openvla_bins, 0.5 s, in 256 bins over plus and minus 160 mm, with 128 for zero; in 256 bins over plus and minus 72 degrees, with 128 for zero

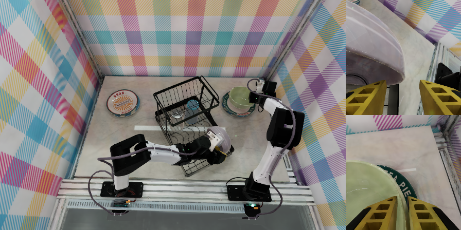R 489 -115 1096, 9 -24 97, 99 12 -6, 12. L 233 181 876, 87 8 49, 41 44 -80, 41. Camera 962, -1 -53 -85

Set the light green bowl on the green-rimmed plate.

129 138 138 125 129 129 98 146 123 136 128 128 128 83
